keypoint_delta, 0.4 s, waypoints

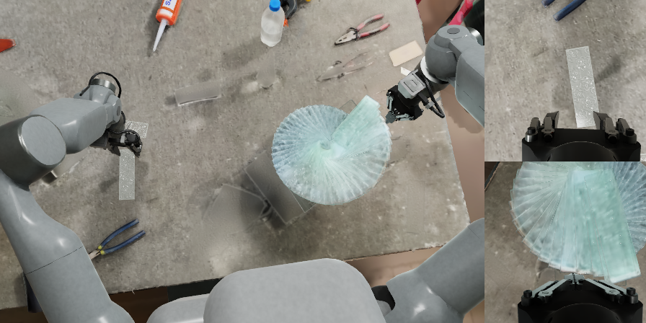R 365 1132 373, -12 98 -15, -61 5 79, 0. L -312 1251 321, 3 99 -15, -99 5 10, 54. Camera 1313, 0 97 23, 100 0 0

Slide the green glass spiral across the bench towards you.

R449499500501500500500499498 L517493527502504520507499498
